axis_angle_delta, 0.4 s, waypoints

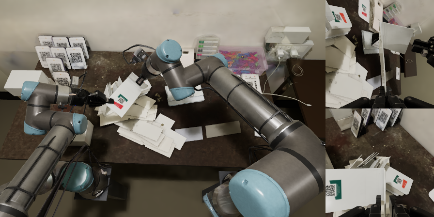R 423 117 325, 28 41 -87, 85 -53 3, 17. L 313 251 293, 18 -82 -54, 1 -55 84, 3. Camera -107 -8 1055, 46 3 -89, 4 -100 -1

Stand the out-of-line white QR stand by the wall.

right position: 0.0 0.0 0.1; rotation: 0.38 -0.39 0.84 0.1
left position: 9.8 -1.5 3.6; rotation: -0.11 0.91 0.40 22.3; gripper: 0.0
